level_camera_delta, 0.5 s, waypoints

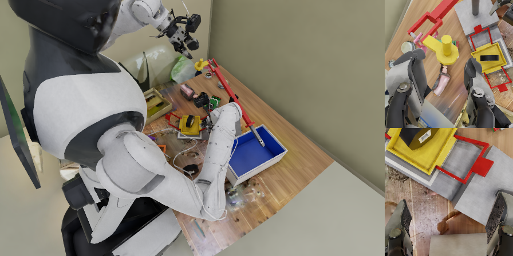R 84 767 591, -19 82 54, 87 -11 49, 94. L 2 496 762, 69 71 -12, -39 23 -89, 42. Camera 919, 0 81 58, 100 0 0

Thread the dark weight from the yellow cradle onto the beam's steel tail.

R457517540487457496499 L500500500500500500499
